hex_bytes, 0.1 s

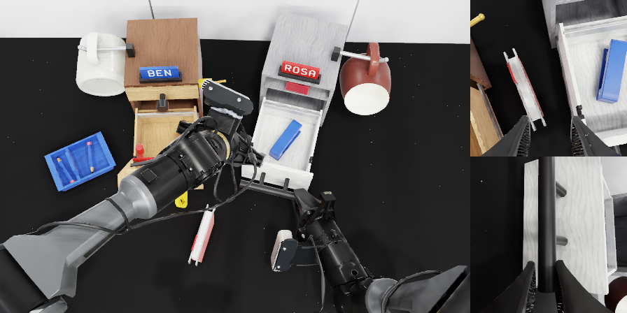R 114 833 283, -31 40 86, 12 -88 46, 13. L -6 761 368, 22 81 54, 91 2 -41, 30. Camera 884, 0 92 40, 100 0 0

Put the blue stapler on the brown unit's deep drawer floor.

800800800800800800FFF81F8658557CE7FA843B0D
